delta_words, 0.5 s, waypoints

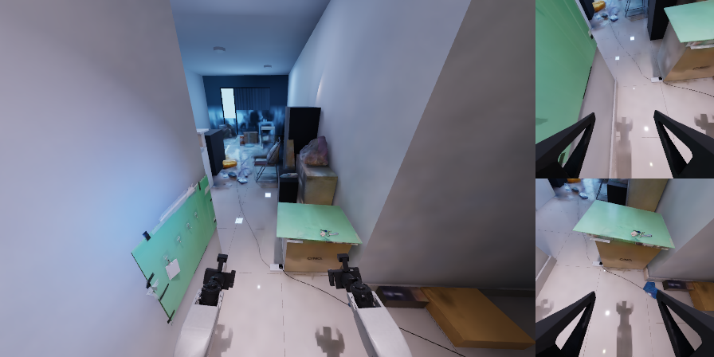R 348 732 451, 8 59 81, 99 -13 -1, 89. L -226 748 454, -9 62 78, 99 16 -2, 89. Base. Head 0 27. Camera 963, 0 45 89, 100 0 0

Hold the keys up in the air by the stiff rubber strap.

R right 0 tipaway 0 L right 0 tipaway 0 B521488502
